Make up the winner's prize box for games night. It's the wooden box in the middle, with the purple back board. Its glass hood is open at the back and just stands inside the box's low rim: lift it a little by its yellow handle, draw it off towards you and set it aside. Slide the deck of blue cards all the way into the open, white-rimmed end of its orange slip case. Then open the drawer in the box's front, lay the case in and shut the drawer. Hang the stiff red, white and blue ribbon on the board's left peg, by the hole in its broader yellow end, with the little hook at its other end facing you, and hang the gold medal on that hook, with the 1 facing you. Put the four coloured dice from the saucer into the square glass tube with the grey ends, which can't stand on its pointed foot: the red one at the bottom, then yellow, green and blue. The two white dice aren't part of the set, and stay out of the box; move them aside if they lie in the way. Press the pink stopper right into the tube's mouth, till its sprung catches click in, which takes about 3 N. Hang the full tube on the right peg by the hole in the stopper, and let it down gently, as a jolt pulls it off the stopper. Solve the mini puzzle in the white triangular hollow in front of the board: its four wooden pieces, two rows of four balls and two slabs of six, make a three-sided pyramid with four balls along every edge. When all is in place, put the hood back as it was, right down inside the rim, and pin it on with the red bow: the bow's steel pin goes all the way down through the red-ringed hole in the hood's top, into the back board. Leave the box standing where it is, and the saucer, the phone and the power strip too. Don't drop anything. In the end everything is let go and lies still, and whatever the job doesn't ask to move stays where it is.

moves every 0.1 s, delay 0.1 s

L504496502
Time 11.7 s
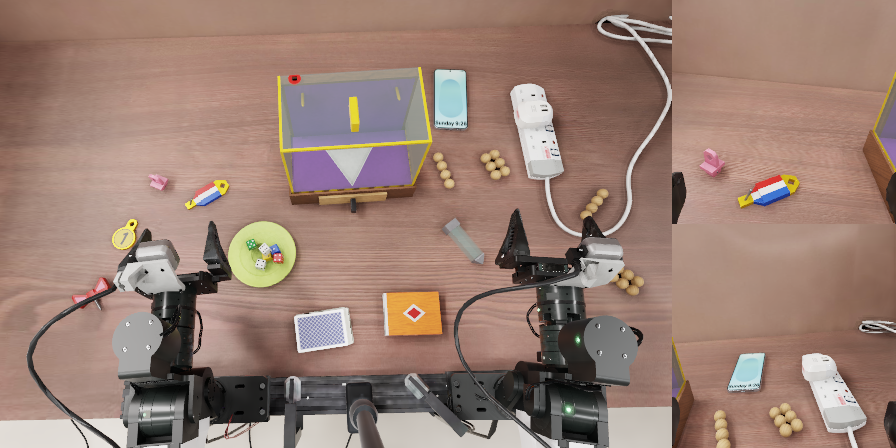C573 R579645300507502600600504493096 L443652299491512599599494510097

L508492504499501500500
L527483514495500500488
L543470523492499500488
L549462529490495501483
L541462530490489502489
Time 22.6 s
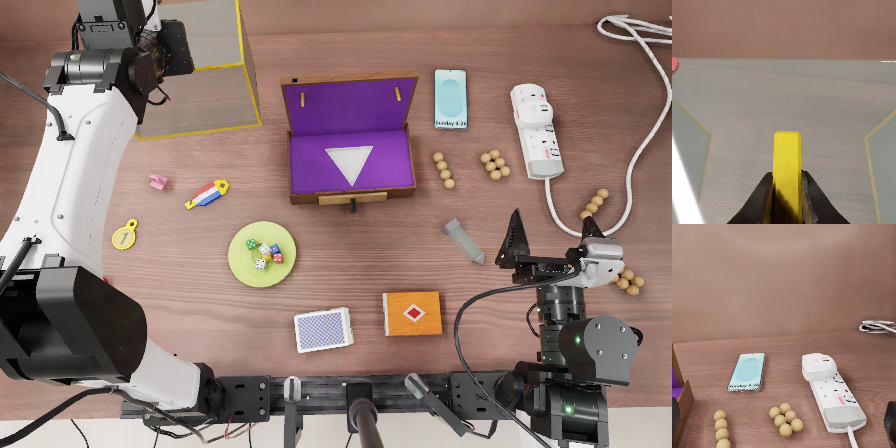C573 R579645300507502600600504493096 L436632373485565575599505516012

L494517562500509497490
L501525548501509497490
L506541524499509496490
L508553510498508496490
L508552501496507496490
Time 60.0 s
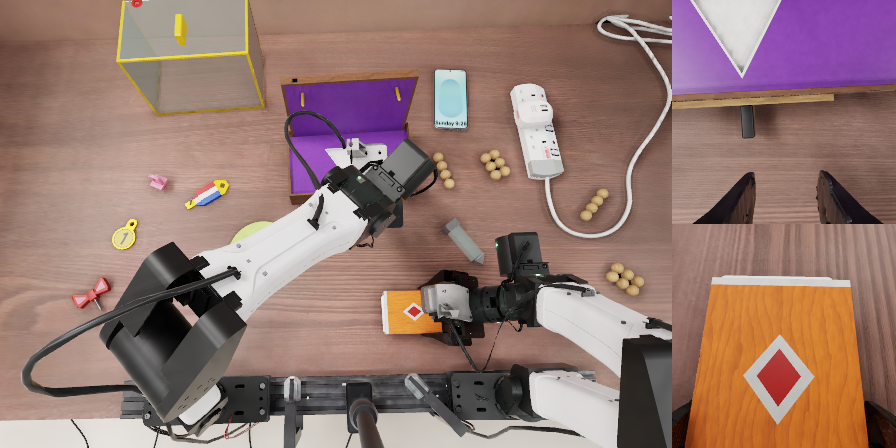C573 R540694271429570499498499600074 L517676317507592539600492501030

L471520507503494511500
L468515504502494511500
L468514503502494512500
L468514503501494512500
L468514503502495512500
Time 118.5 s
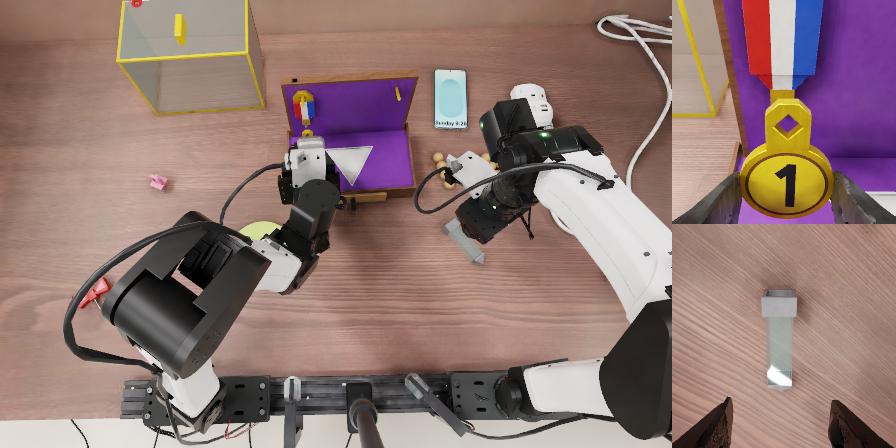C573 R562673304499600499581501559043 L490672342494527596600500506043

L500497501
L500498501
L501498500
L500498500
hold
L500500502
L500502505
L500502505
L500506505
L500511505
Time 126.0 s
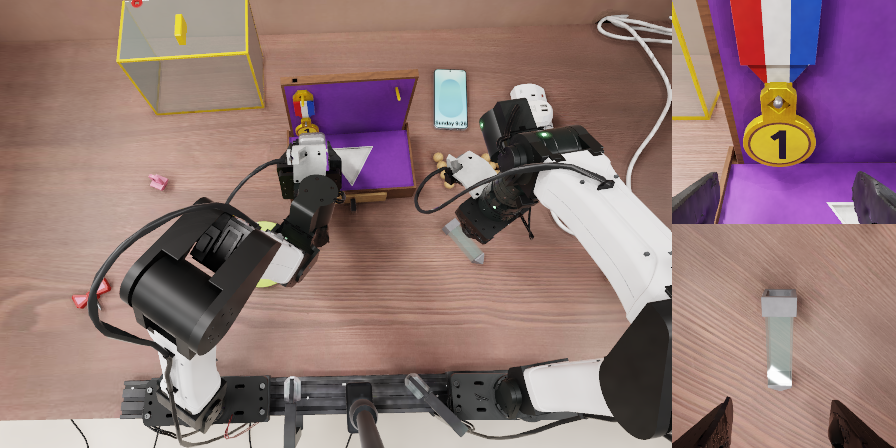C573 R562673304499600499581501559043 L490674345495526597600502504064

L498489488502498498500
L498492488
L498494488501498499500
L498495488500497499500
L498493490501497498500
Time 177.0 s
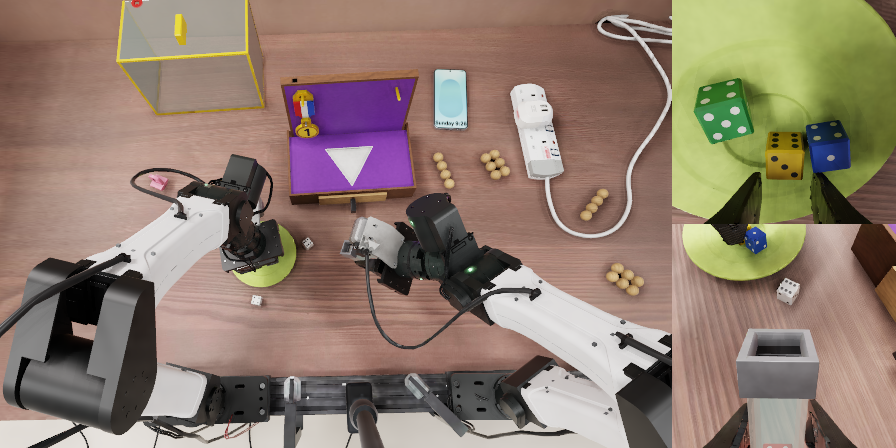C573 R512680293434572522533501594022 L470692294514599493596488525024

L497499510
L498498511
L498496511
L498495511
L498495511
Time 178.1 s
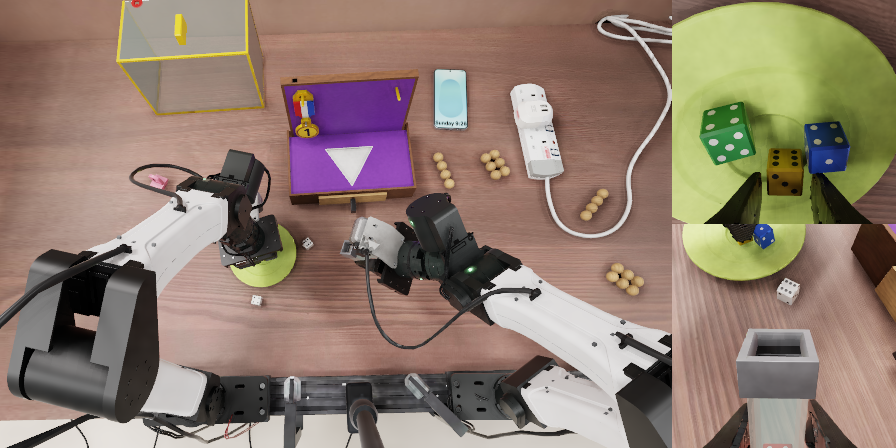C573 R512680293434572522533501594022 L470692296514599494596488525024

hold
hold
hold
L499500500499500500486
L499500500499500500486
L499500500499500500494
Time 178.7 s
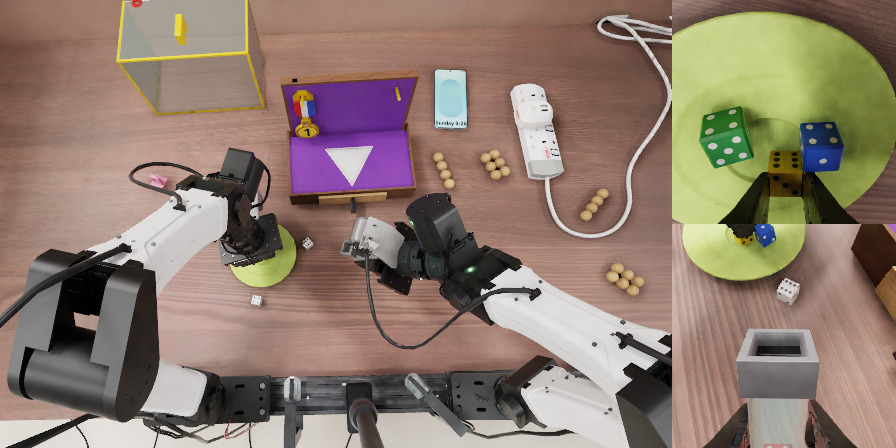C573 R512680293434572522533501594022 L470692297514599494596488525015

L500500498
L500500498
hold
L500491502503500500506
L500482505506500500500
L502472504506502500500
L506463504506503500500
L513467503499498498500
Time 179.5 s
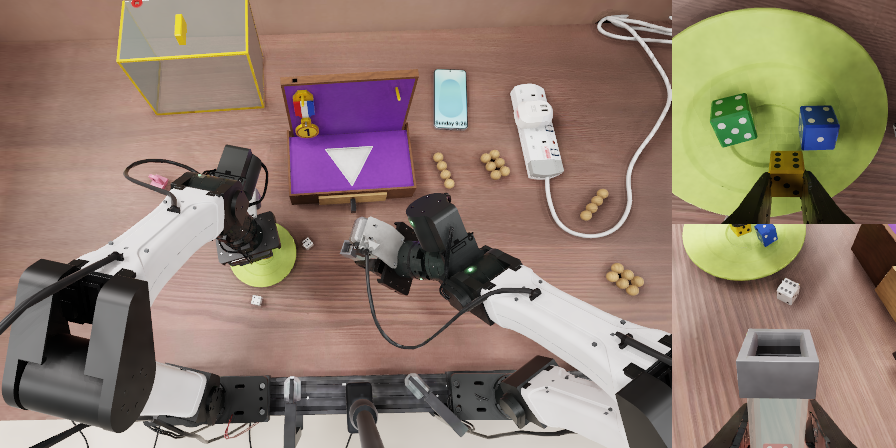C573 R512680293434572522533501594022 L469686297514599495596487525015

L518474500492492495500
L530476500485480490500
L541477499479471486500
L548475500477465484500
L551473500476461483500
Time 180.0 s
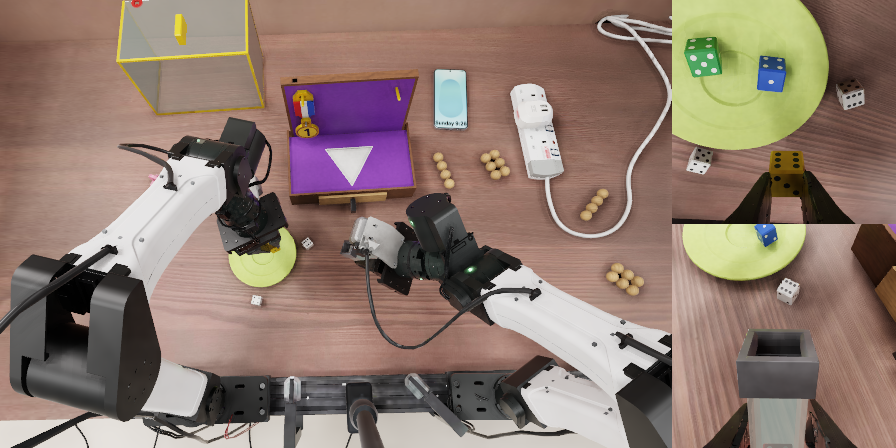C573 R512680293434572522533501594022 L478676297526594480587486548015

L552472499474460482500
L551472498472459481500
L548477494472462483500
L544482489472465484500
L539491488476473488500
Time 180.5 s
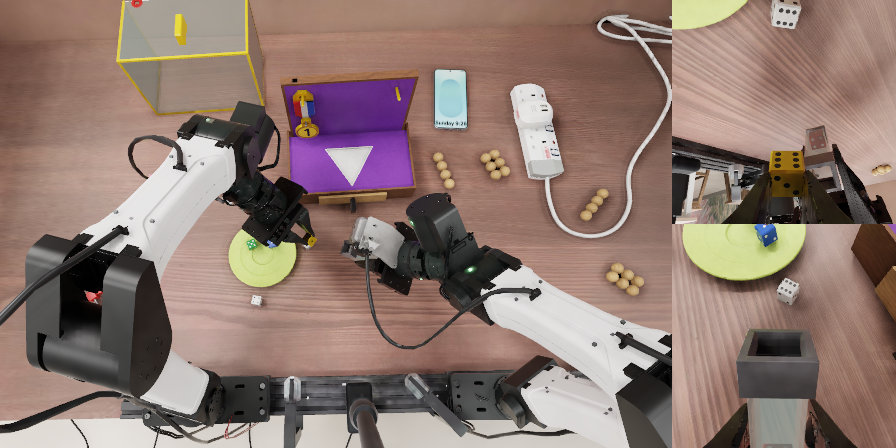C573 R512680293434572522533501594022 L494668299556579475552490585015

L533499483478480491500
L526501487485486494500
L521502492490490496500
L513501493493494497500
L508501490493496498500
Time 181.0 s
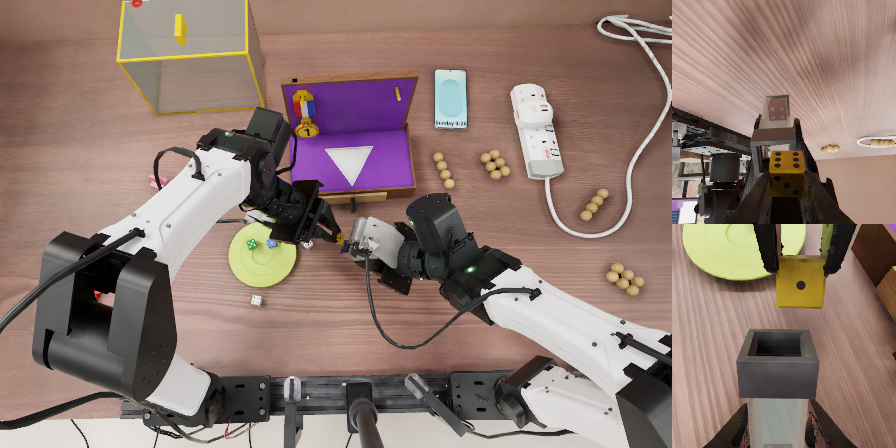C573 R512680293434572522533501594022 L503668299566572477535498593015

L505501489494498499500
L505501489495499499500
L505501489496500499500
L504501489496500499500
L503500492
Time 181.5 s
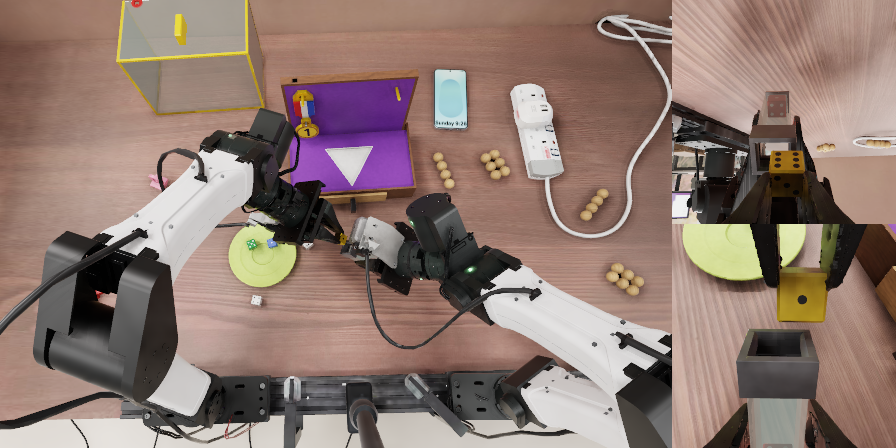C573 R512680293434572522533501594022 L504669297566571475534501594015

L502499496
L501498498
L501499499
hold
hold
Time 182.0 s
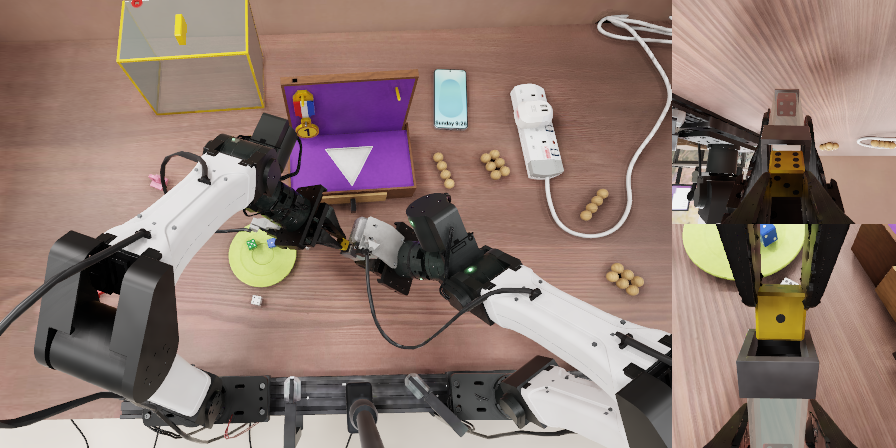C573 R512680293434572522533501594022 L505669296567570474534503594015

hold
hold
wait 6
L502502499
L504504498501500500500
L503504498
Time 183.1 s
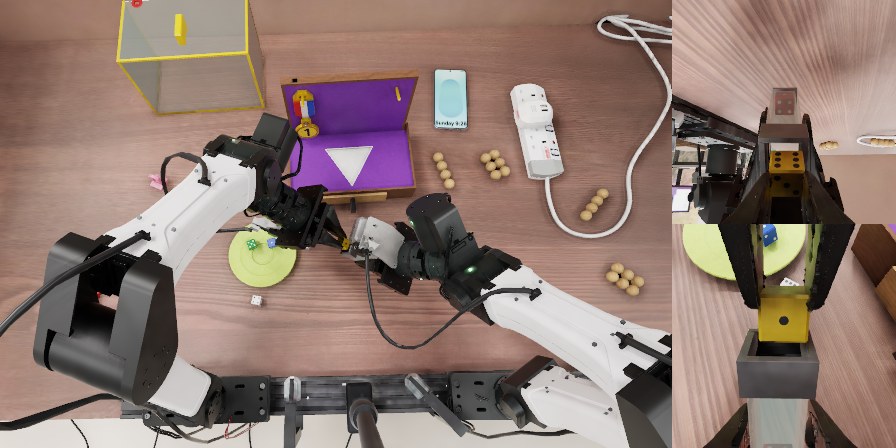C573 R512680293434572522533501594022 L506669296567570475534501594015

L501502498
hold
hold
hold
L501502500
L501503499
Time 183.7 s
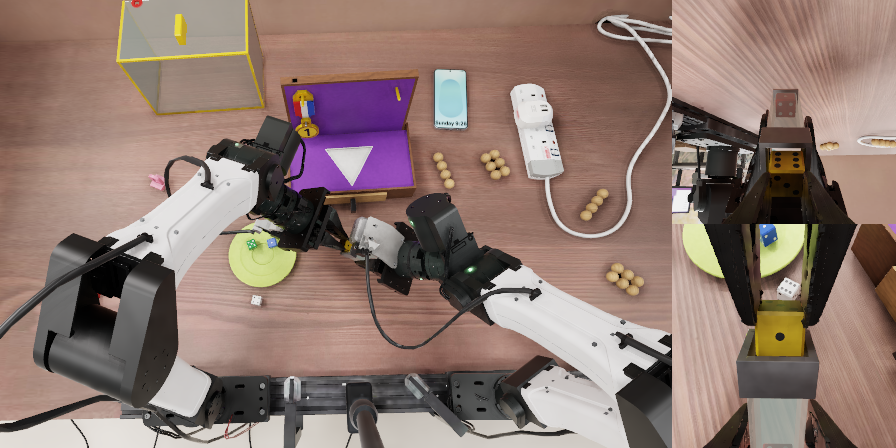C573 R512680293434572522533501594022 L506669296567570475534501594015

L501502499
hold
L500501500500500501514
L500501500500500501508
hold
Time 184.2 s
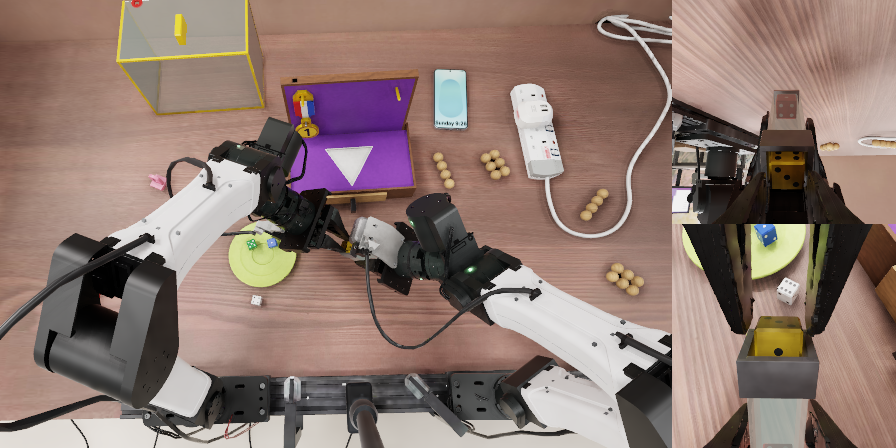C573 R512680293434572522533501594022 L506670295567570475534502594025

hold
hold
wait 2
L496493508501498500500
L492484514503497498500
L485478517504498499500
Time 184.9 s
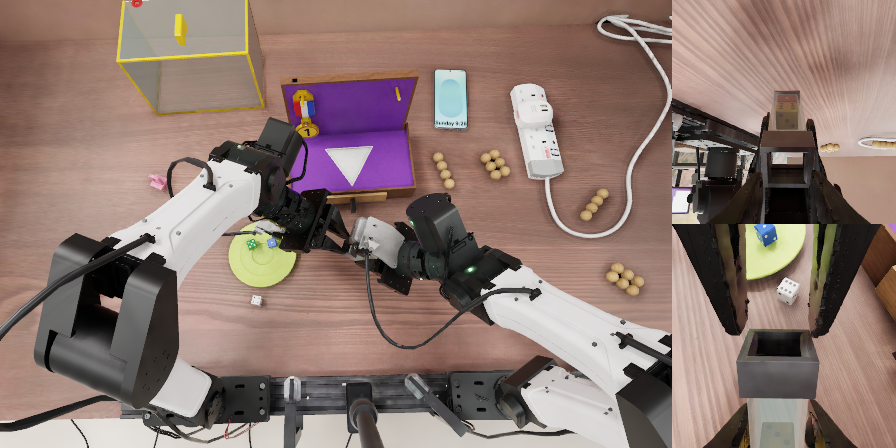C573 R512680293434572522533501594022 L506670295567570475534502594023

L479475519505499500500
L470493517509509507500
L464513514511517515500
L462525512516526521500
L460531509518531524500
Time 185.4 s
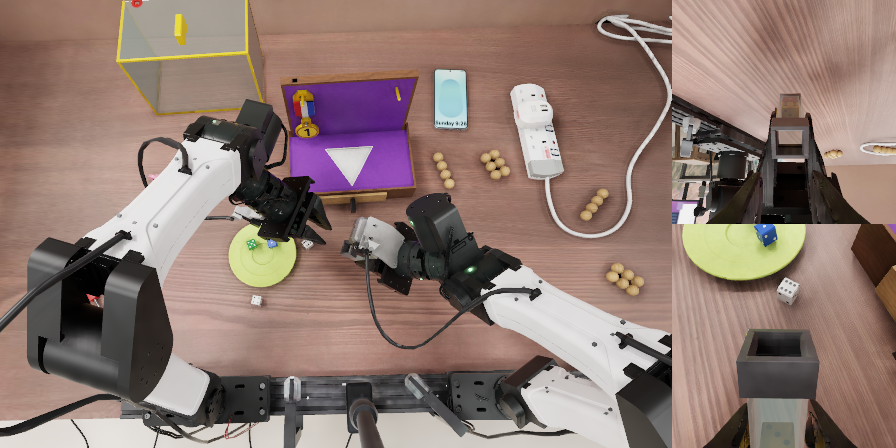C573 R512680293434572522533501594022 L497666298558577474540501592023

L455527507521532526500
L450523507524532526500
L449522507523532528500
L448521505521532529500
L449521506519531529504
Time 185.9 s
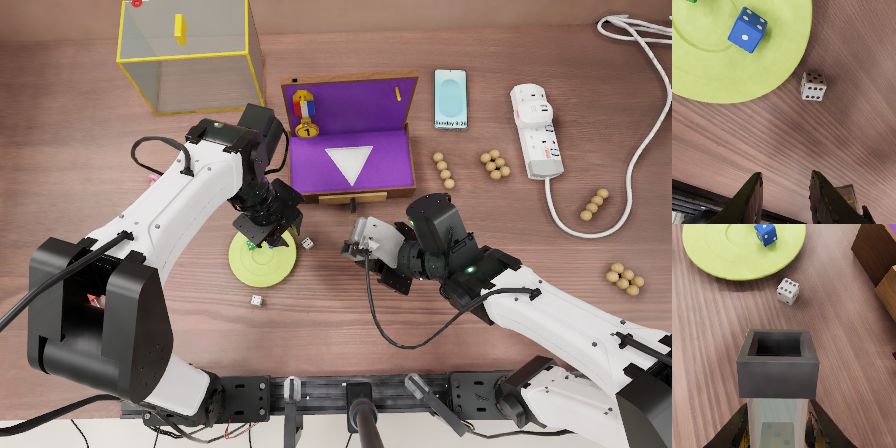C573 R512680293434572522533501594022 L480676300520597484572496569023

L450522505517529529500
L455521505514526526500
L459520505512523524500
L468521503506516517500
L476522500502510512500
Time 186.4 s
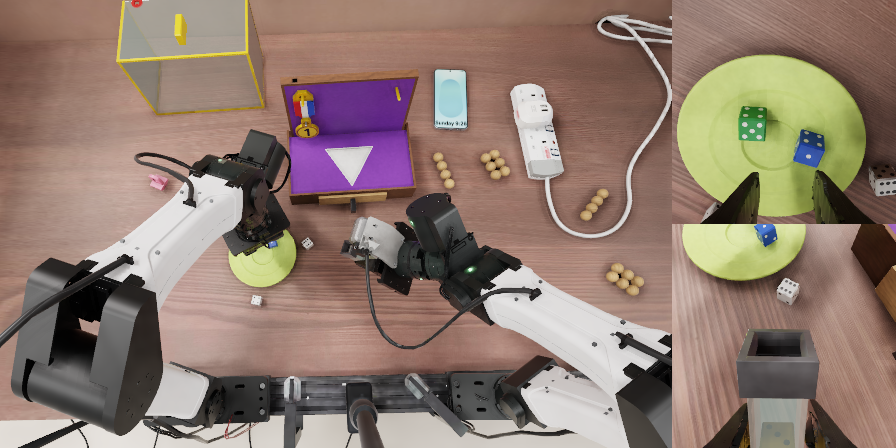C573 R512680293434572522533501594022 L466685302492600503589506546026

L484515500500506508500
L488510498498503506500
L490507499497502505500
L492507499498501504500
L493507499497501503500
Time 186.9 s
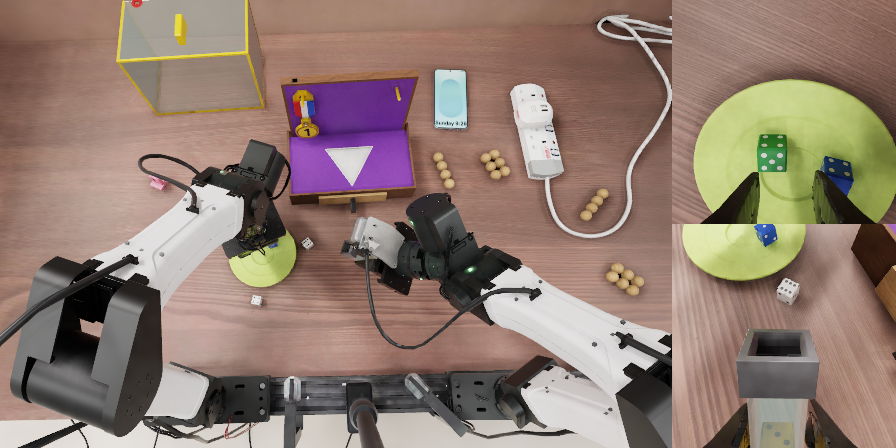C573 R512680293434572522533501594022 L464687303488599505590509542026

L493507498497501503500
L494505498498501503500
L495503499
L496501500
L498501499
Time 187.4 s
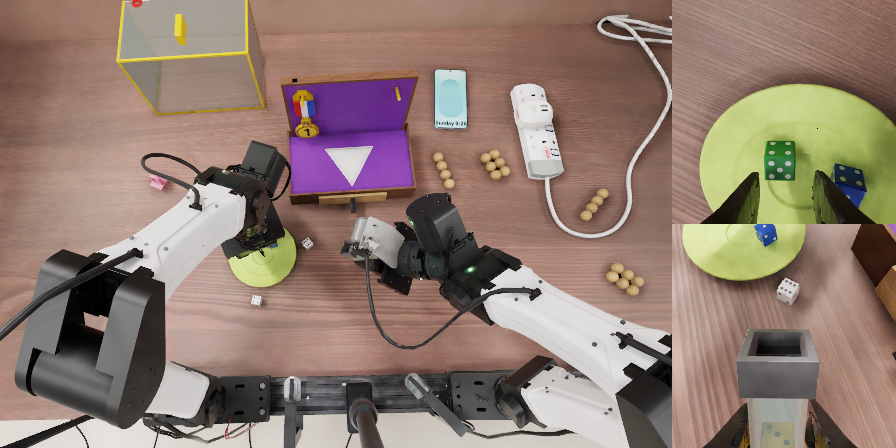C573 R512680293434572522533501594022 L463689302485599504590512541026

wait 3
L500503500
L499506500
L499506500
L499506500
L499506501
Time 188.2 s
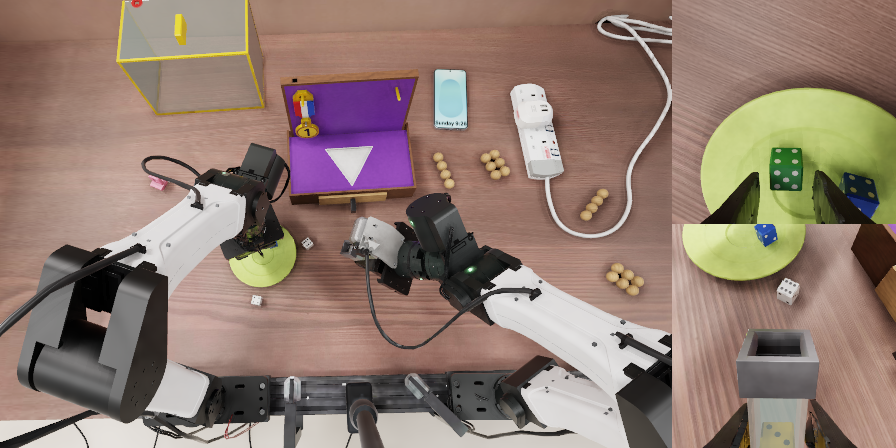C573 R512680293434572522533501594022 L462691302485599503590513541026

L499505501
L499503500
hold
hold
hold
L500500501501500499484
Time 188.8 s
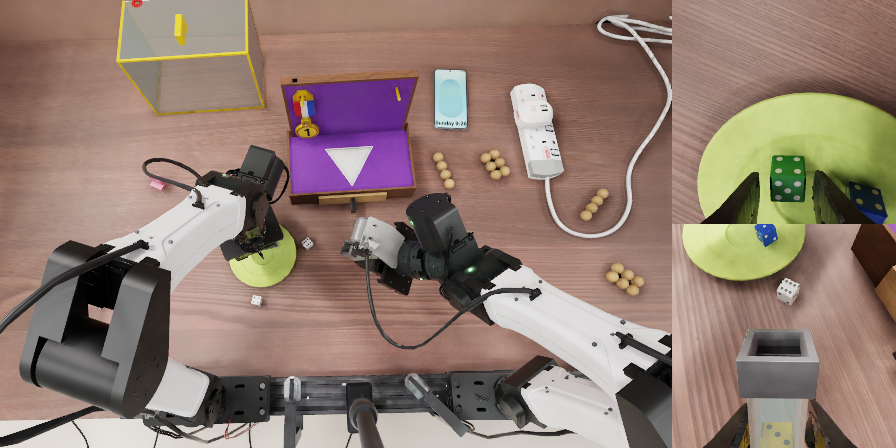C573 R512680293434572522533501594022 L462692302485599503590513541026

L500500501500500499484
L501499500500500499492
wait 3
L503486507504500498506
L505472514507500497500
L508461514508501497500
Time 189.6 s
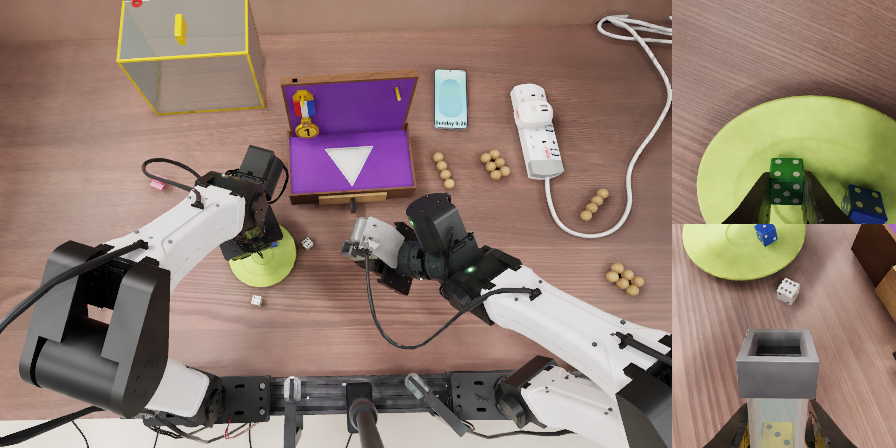C573 R512680293434572522533501594022 L462691302485599503590513541015

L512453514508503497500
L516461510501496493500
L519471505494489489500
L535474504489480480500
L549476502485473474500
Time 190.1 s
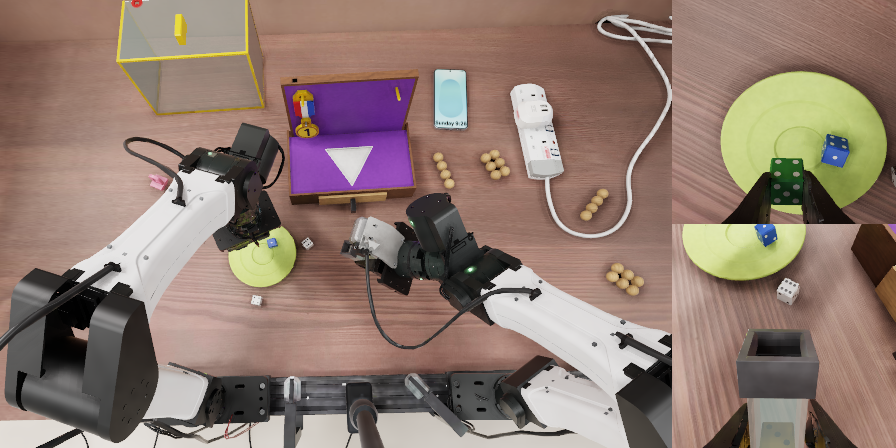C573 R512680293434572522533501594022 L465678302492600496588509546015

L557475502483467469500
L562473501481465466500
L562471499480464465500
L563470498478463465500
L561473493478467467500
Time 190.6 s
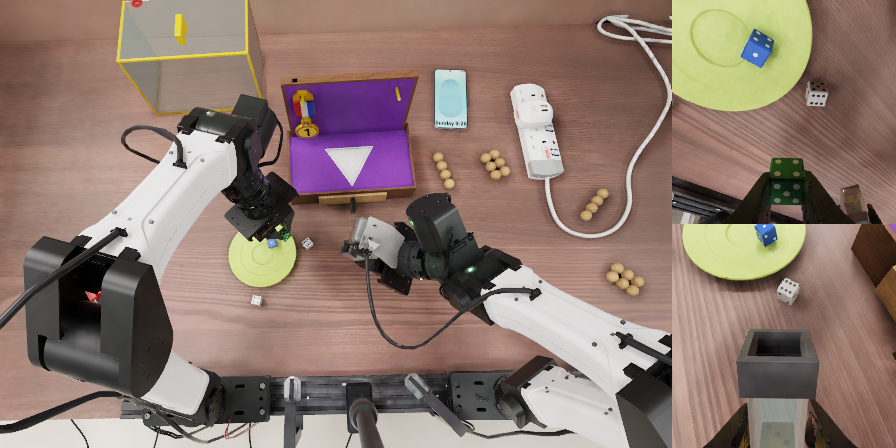C573 R512680293434572522533501594022 L484670301533592478564496577015

L560476488478471469500
L552486486480477475500
L544492484481482481500
L535496487487488487500
L526501490490491492500
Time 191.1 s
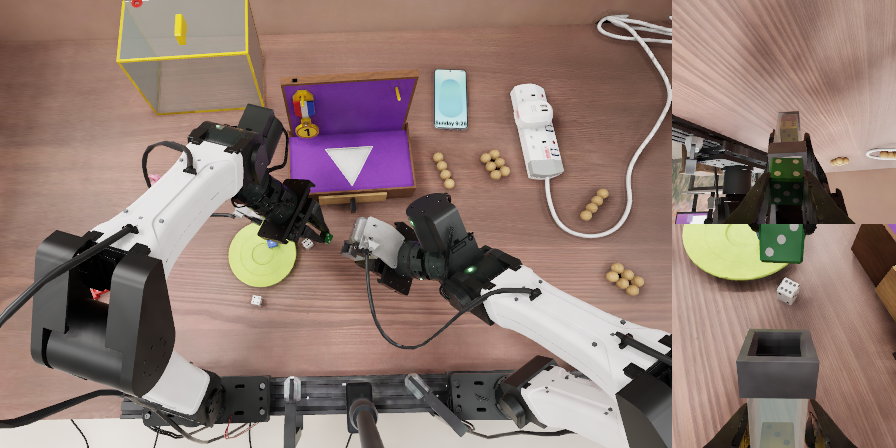C573 R512680293434572522533501594022 L500669298562574475538498592015

L517499492493494495500
L512495493494496497500
L509493494496498497500
L509493495498499497500
L508493495498500497500
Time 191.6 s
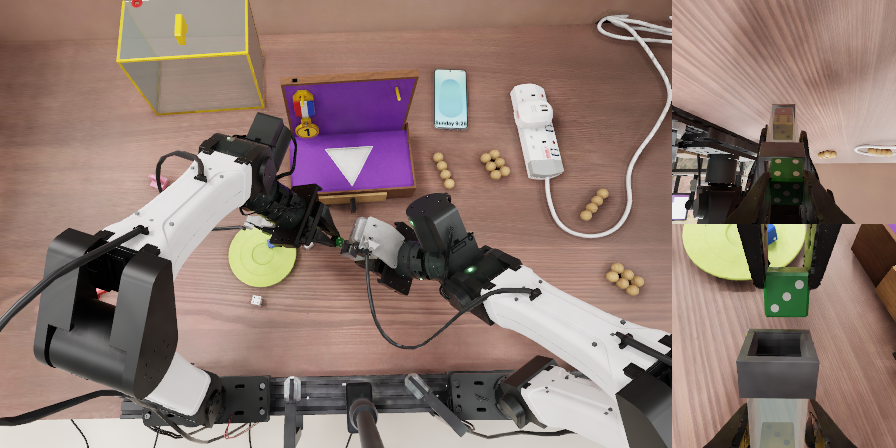C573 R512680293434572522533501594022 L502671297565572475533502594015

L508493495498500497500
L506494496
L504495498
L502496499
L501497499
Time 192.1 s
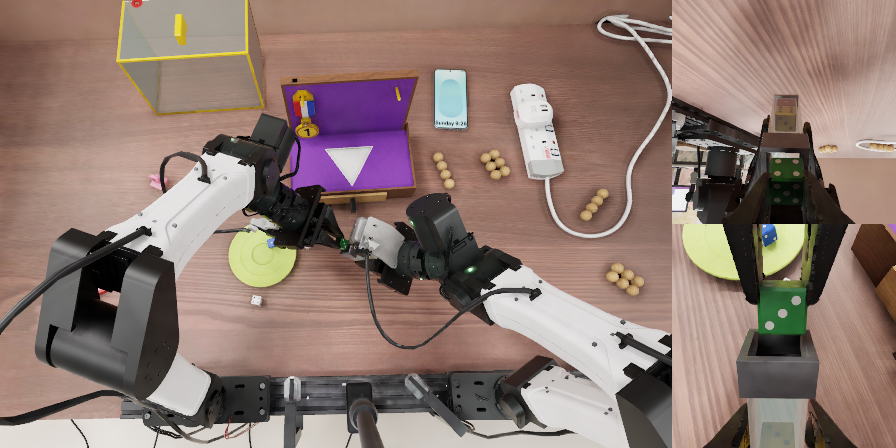C573 R512680293434572522533501594022 L504669296567570474533504594015

L500498500
hold
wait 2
L502502499
L504505498501501500500
L505506498
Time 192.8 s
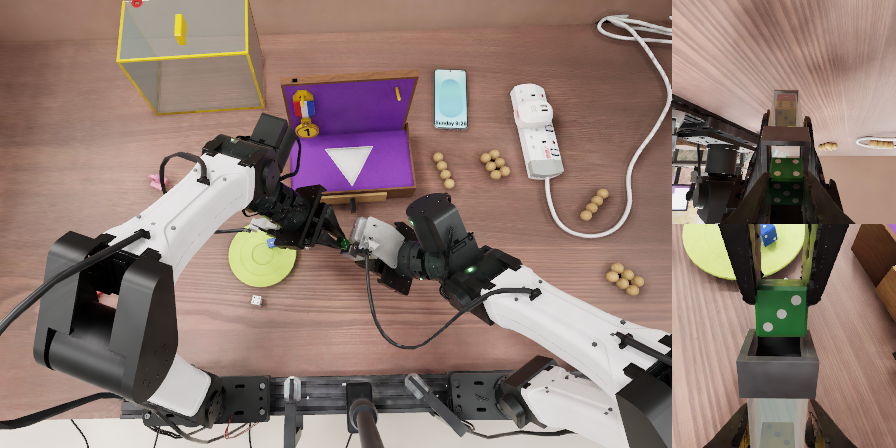C573 R512680293434572522533501594022 L505669296567570474534503594015

L503505499
L501503500
L500502500
hold
hold
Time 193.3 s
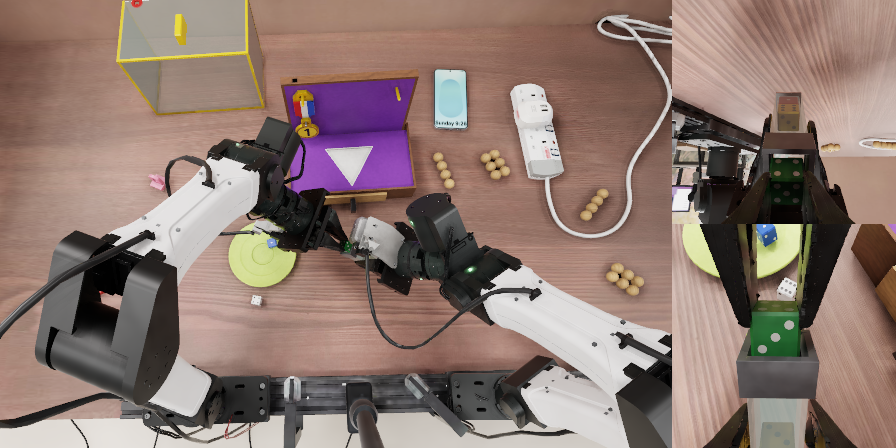C573 R512680293434572522533501594022 L506670295567570474534503594015

hold
hold
L500502501
L501502501500501501500
L501502500
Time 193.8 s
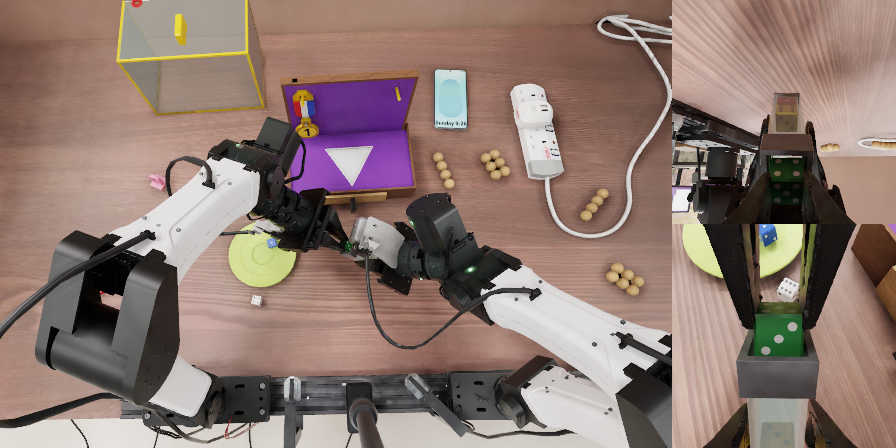C573 R512680293434572522533501594022 L506670296567570474534502594015

L501502500
L500502501500501501514
L500502501500500500508
L500502501
L500502501
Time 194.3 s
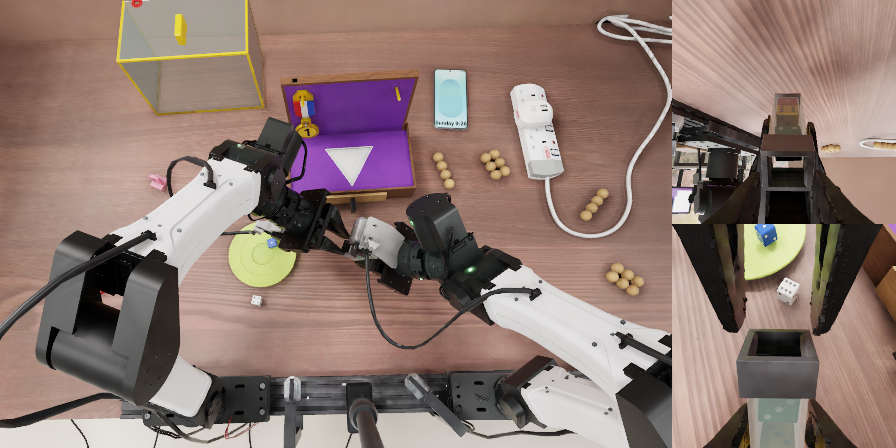C573 R512680293434572522533501594022 L506670295566570474534502594023

L500502501
L500502501
hold
L495489508503499500500
L491476515507498499500
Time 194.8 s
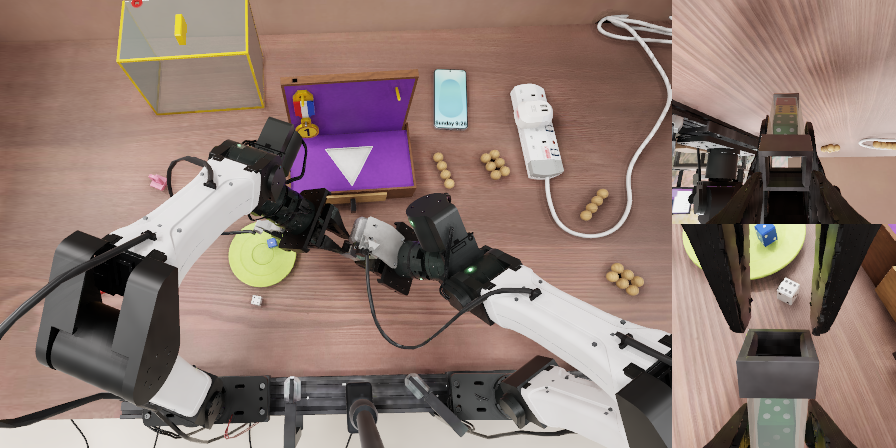C573 R512680293434572522533501594022 L506670296567570474534502594023

L483470518508499499500
L476467519510501500500
L468489517515511506500
L464512515521521512500
L458521511528528516505
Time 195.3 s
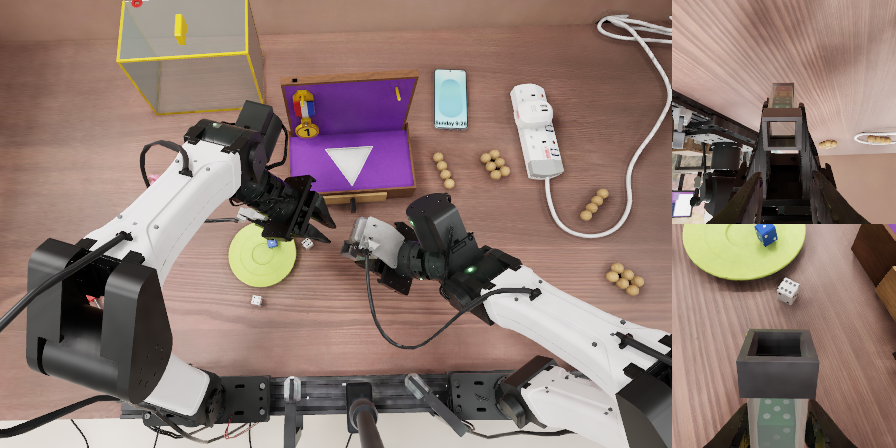C573 R512680293434572522533501594022 L498665299562574476540496592023

L453524508531532519505
L450523508532533521506
L448523507532534523500
L449521509532534523500
L448521508529533524500
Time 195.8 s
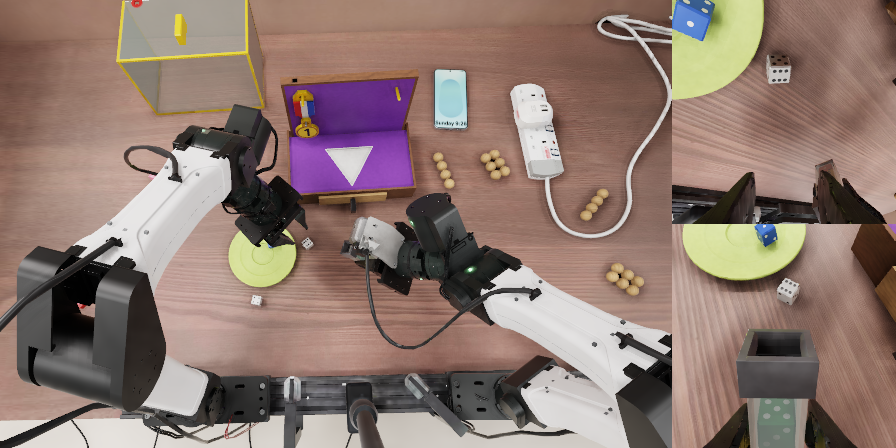C573 R512680293434572522533501594022 L483675302537592489574478564030

L453525505523530522500
L458529504518526520500
L473530500510520515500
L485528497505514511500
L491518498502508507500
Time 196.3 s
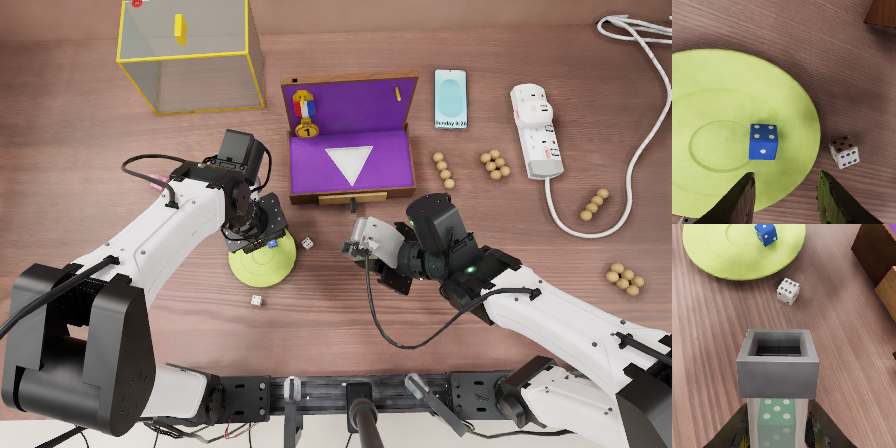C573 R512680293434572522533501594022 L473686304519598504592481534030

L492512496499504506500
L494506497500503504500
L495504498500502504500
L495504498500502503500
L495503498500502503500
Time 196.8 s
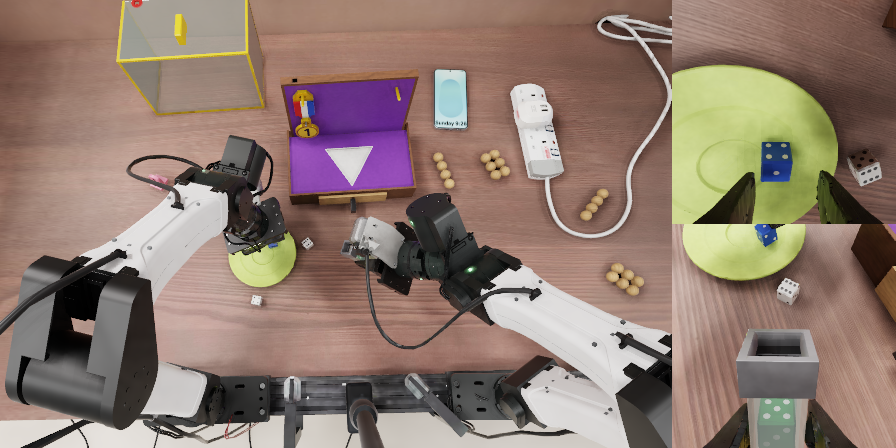C573 R512680293434572522533501594022 L472688304517599503593483532030

L496503498500502503500
L497502499
L498501499
L499501500
hold
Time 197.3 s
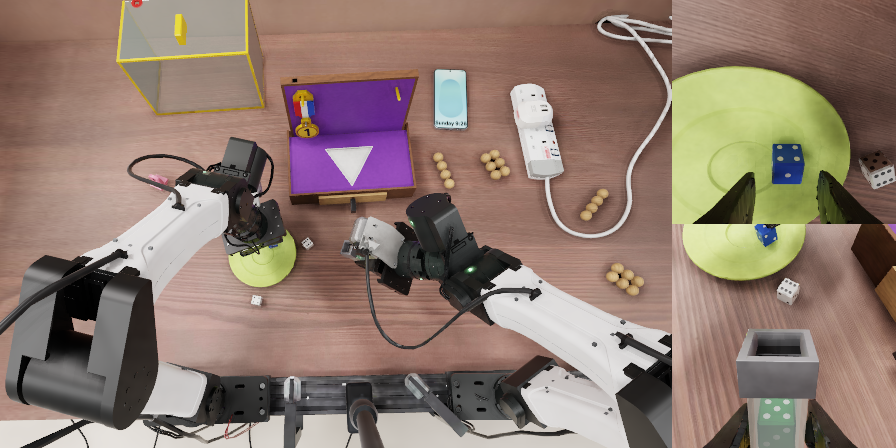C573 R512680293434572522533501594022 L471689303514599503594486530030

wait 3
L502500501504500502500
L503501502508501505500
L502502500508500506500
L499500500507499506500
L497499502507498506500
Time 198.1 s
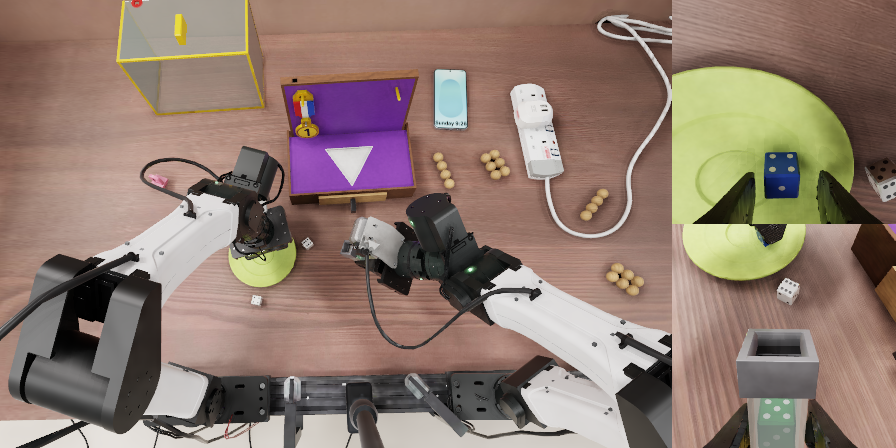C573 R512680293434572522533501594022 L472692302509599508596489526030

L498499502506498505500
L498497502505498503500
L498494503504498502500
L498493503504498500500
L500492504504498500500
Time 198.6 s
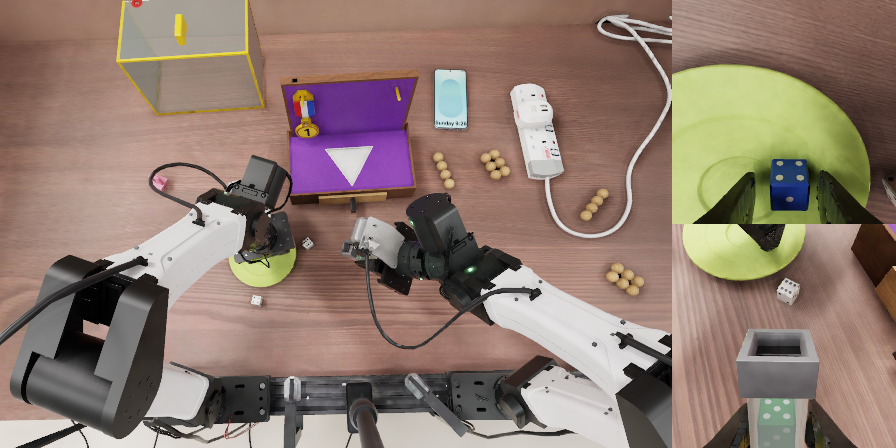C573 R512680293434572522533501594022 L472694302504599511597493525031

L500492503503498499500
L500492504503498499500
L500494503502498499500
L500496502
hold
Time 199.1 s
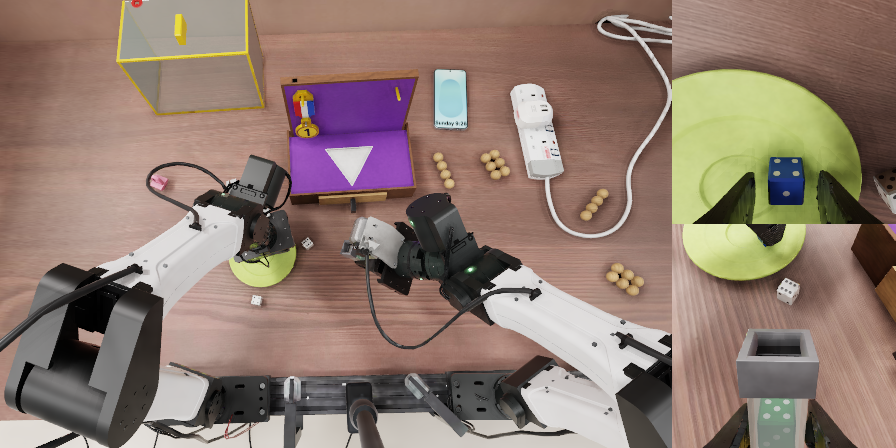C573 R512680293434572522533501594022 L472692303505599513596492526031

hold
hold
L500499501500500500480
L500499501500500500480
L500499501500500500490
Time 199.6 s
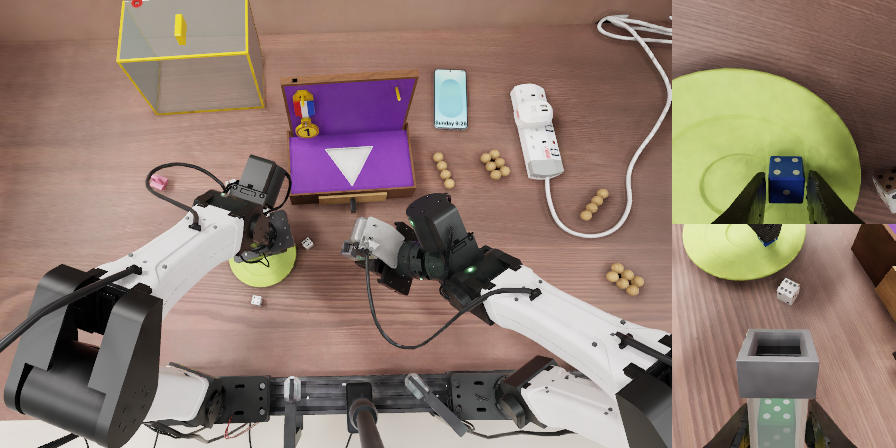C573 R512680293434572522533501594022 L472692303505599513596492527015

hold
L500499502
L500499502
L502492506502500500506
L503484511503500499500
L503473511503500499500
L503465509503500499500
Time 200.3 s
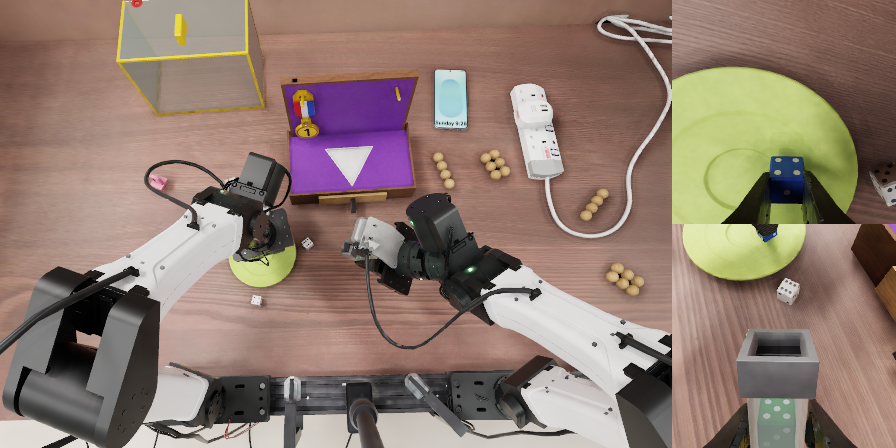C573 R512680293434572522533501594022 L472689303504599513596492527015

L506471504495493495500
L510480502488486492500
L524484500480477485500
L534486498474471479500
L542484498473466475500
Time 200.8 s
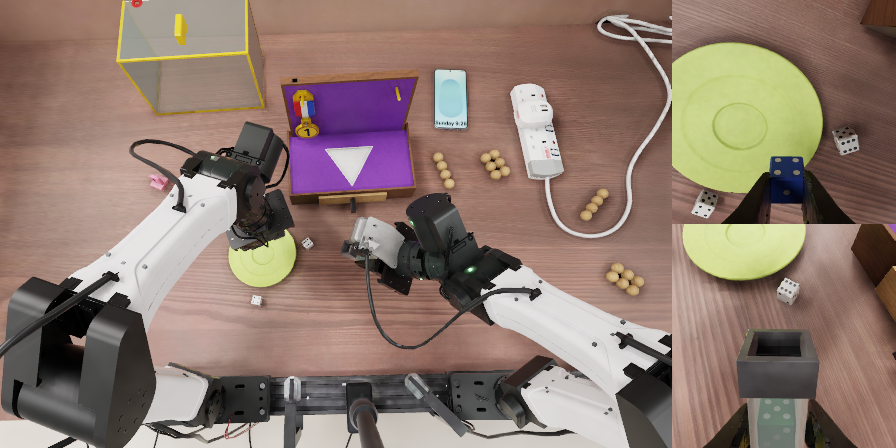C573 R512680293434572522533501594022 L476677303511599497589492544015

L545480498472463472500
L546474497472462471500
L546469497472462470500
L544476494472465472500
L541485490470467474500
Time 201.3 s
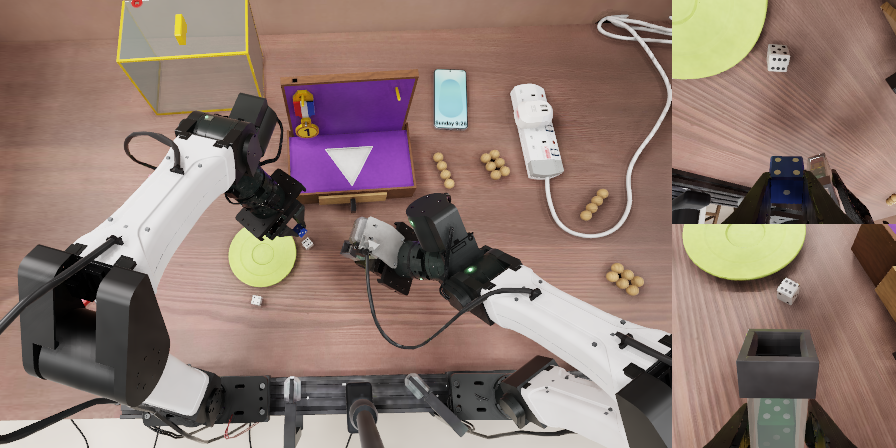C573 R512680293434572522533501594022 L490667302546587481557487581015

L540494486473475479500
L538502483476482483500
L532509483482489489500
L528514482486494493500
L518513485488496496500
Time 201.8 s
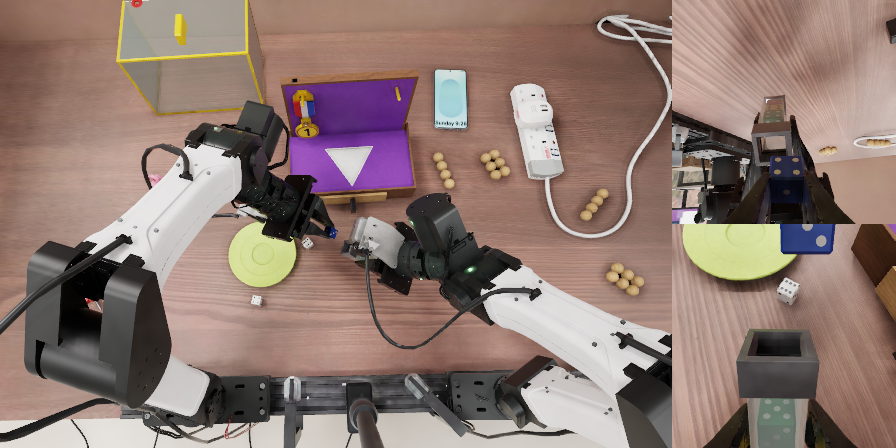C573 R512680293434572522533501594022 L502667299565573479536495593015

L510509488490497497500
L506507491492498497500
L506507491493500497500
L505507492494500497500
L505507492494500497500
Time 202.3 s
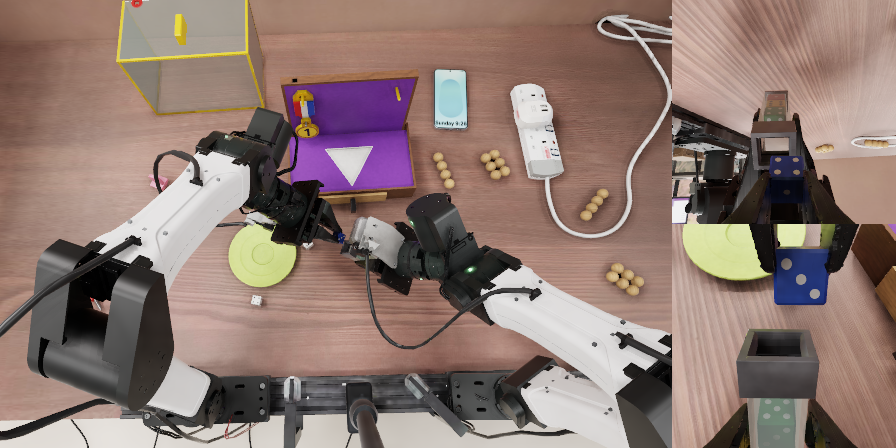C573 R512680293434572522533501594022 L503667298566572478534499594015

L504507493495501498500
L503504495497501499500
L502502498
hold
hold
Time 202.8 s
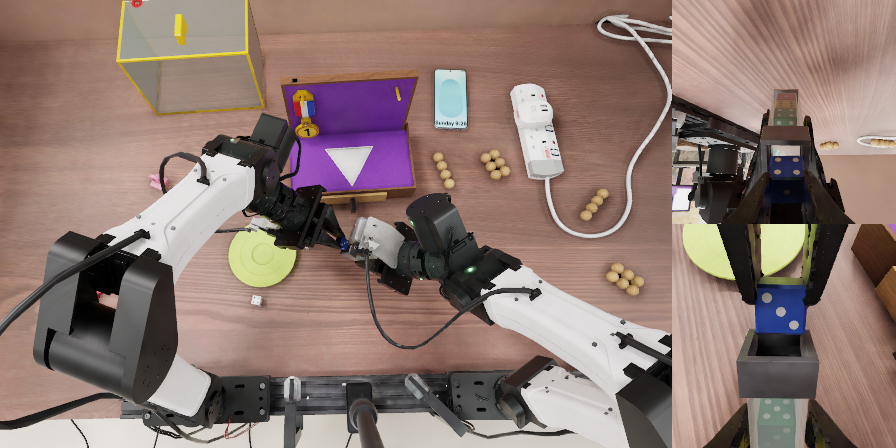C573 R512680293434572522533501594022 L504669296567570474534502594015

hold
L502503499501499499500
L504505498501497498500
L504504496500497498500
L503499496500497499500
R498498501 L501496497
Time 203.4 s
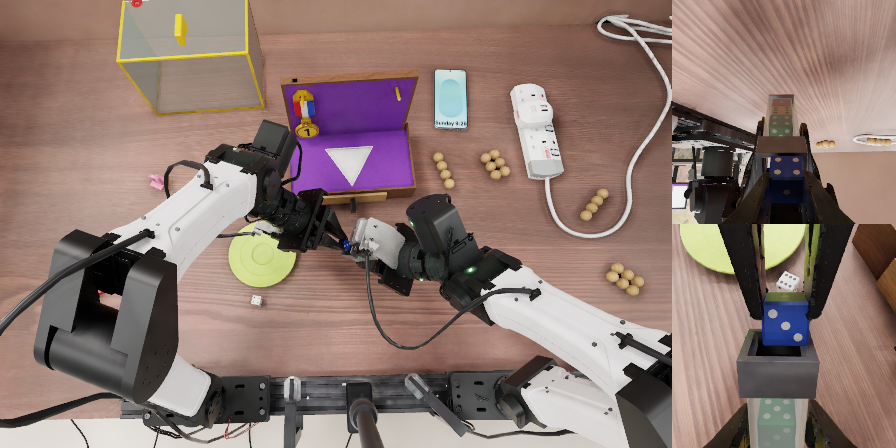C573 R513681293435573522533501594022 L506672296570568476532501595015

R498497501 L500496497
R497497501 L501496497
R497497501 L501496497
R497497501 L501496497
R498497501 L501496498
